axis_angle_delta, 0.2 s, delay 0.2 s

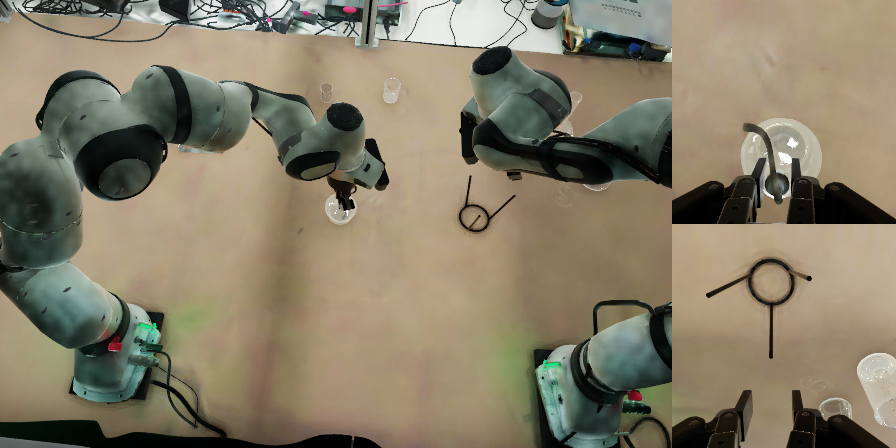R 410 -350 230, -3 -40 -91, 100 1 -3, 36. L 369 41 80, 0 0 -100, -93 -36 -1, 24. Camera -230 22 1211, 43 2 -90, 9 -100 2

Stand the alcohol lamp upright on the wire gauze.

right position: -0.4 0.4 0.3; rotation: 0.54 0.79 0.29 1.7; gripper: 3.5
left position: 0.0 0.0 0.1; rotation: -0.55 0.83 -0.04 0.5; gripper: 0.0
